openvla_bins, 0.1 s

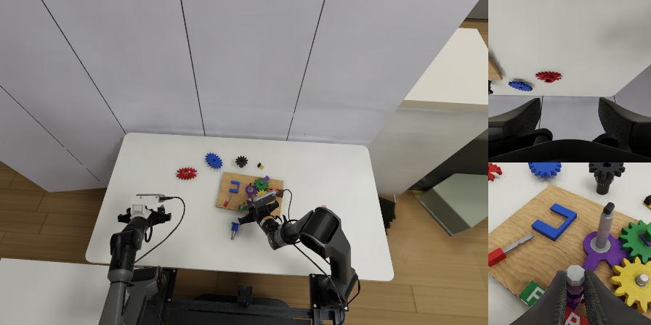R 28 157 1086, -39 -42 82, 90 -38 23, 13. L -320 159 945, -4 -23 97, -100 1 -4, 69. Camera 1091, 1 -49 -87

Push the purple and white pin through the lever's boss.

128 128 128 128 128 128 0 128 128 128 128 128 128 177
